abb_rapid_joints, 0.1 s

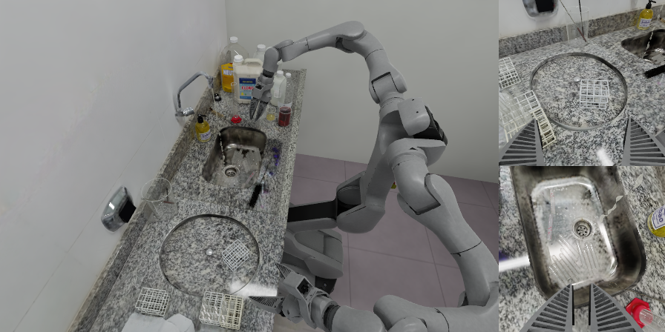R joints 54 -63 -152 -93 44 -21 55, 556 -366 273, 22 21 -95, 95 -27 16, 21. L joints 149 47 -80 -122 -45 42 -59, 360 467 319, 67 -38 -64, -50 -87 0, 118. Camera 360 724 1153, 13 -64 -75, -98 -20 0
T_ROB_R: MoveAbsJ [53.8,-63.3,-151.9,-93.1,43.8,-21.3,55.1], vmax, fine, tool0;
T_ROB_R: g_MoveTo 21.3;
T_ROB_L: MoveAbsJ [149.2,46.7,-79.7,-121.8,-44.8,42.3,-59.1], vmax, fine, tool0;
T_ROB_L: g_MoveTo 118.0;

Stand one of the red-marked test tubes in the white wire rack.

T_ROB_R: MoveAbsJ [50.4,-62.0,-149.6,-94.0,44.9,-22.6,53.5], vmax, fine, tool0;
T_ROB_R: g_MoveTo 22.1;
T_ROB_L: g_MoveTo 120.0;
